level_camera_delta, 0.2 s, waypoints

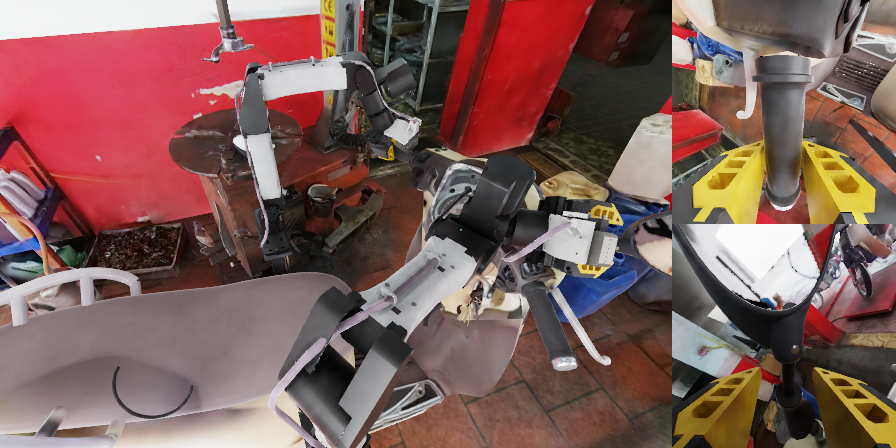R 383 343 312, 97 1 -22, -15 76 -63, 51. L 159 477 758, 45 89 4, -68 37 -63, 32. Camera 718, 0 70 71, 100 0 0

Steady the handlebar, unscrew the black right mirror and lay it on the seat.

R501495498501500500499 L502496501500501498468
